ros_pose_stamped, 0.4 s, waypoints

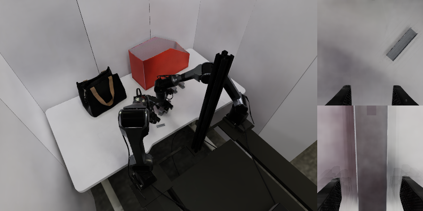R 287 0 26, 2 -11 -99, -92 -39 3, 54. L 225 128 87, 9 -22 -97, -91 -42 1, 36. Camera -331 437 992, 53 -35 -78, -55 -84 0
right_pose: {position: {x: 0.2872, y: 0.0004, z: 0.0261}, orientation: {x: 0.833, y: -0.551, z: 0.037, w: 0.039}}
right_gripper: {position: 0.0544}
left_pose: {position: {x: 0.2246, y: 0.1285, z: 0.0870}, orientation: {x: 0.836, y: -0.535, z: 0.100, w: 0.069}}
left_gripper: {position: 0.0357}

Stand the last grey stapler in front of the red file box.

right_pose: {position: {x: 0.2876, y: -0.0004, z: 0.0158}, orientation: {x: 0.832, y: -0.551, z: 0.039, w: 0.039}}
left_pose: {position: {x: 0.2245, y: 0.1286, z: 0.0864}, orientation: {x: 0.836, y: -0.535, z: 0.099, w: 0.067}}
left_gripper: {position: 0.0361}
